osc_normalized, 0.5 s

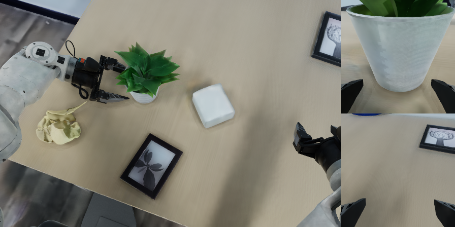R 460 -296 134, 79 22 -57, 27 -96 -1, 80. L 471 237 25, 19 -91 -36, -98 -20 -1, 80. Camera 106 -37 797, 38 13 -91, 33 -94 0

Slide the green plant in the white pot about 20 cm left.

[0.000, 0.000, 0.000, 0.000, 0.000, 0.000, -1.00, 0.039, -0.190, -0.021, 0.000, 0.000, 0.000, -1.00]
